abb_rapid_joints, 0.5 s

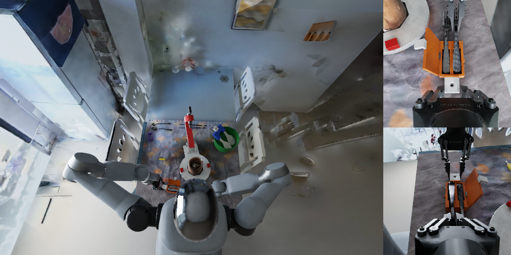R joints -1 47 -97 122 50 -12 14, 207 62 33, 10 73 -67, 99 -13 0, 10. L joints 136 30 -44 -121 -38 11 17, 235 195 18, -5 -40 -91, -99 13 -1, 30. Camera -87 26 1425, 50 -1 -87, 3 -100 2
T_ROB_R: MoveAbsJ [-1.0,47.1,-97.1,121.8,50.3,-12.3,13.8], vmax, fine, tool0;
T_ROB_R: g_MoveTo 10.4;
T_ROB_L: MoveAbsJ [136.3,29.9,-44.2,-121.2,-37.5,10.6,17.0], vmax, fine, tool0;
T_ROB_L: g_MoveTo 30.0;

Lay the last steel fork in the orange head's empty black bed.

T_ROB_R: MoveAbsJ [-3.0,46.9,-98.2,118.8,47.5,-7.7,12.9], vmax, fine, tool0;
T_ROB_R: g_MoveTo 0.0;
T_ROB_L: g_MoveTo 0.0;
